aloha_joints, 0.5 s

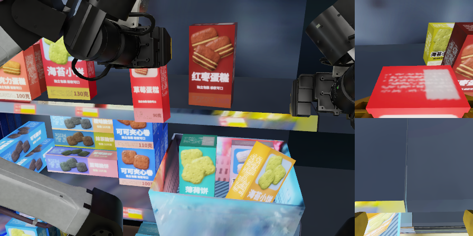R joints 54 33 58 -73 43 36, 167 -175 279, 84 -1 -54, -1 -100 1, 94. L joints -72 32 66 -63 -58 -31, 166 150 368, 95 -18 -26, -16 -98 10, 51. Camera -406 -3 479, 91 16 -38, 17 -99 -1
[-1.249, 0.565, 1.157, -1.102, -1.008, -0.547, 0.54, 0.938, 0.582, 1.019, -1.266, 0.754, 0.635, 1.00]

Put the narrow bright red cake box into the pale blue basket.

[-1.477, 0.639, 0.965, -1.243, -1.264, -0.981, 0.46, 0.938, 0.582, 1.019, -1.266, 0.754, 0.635, 1.00]
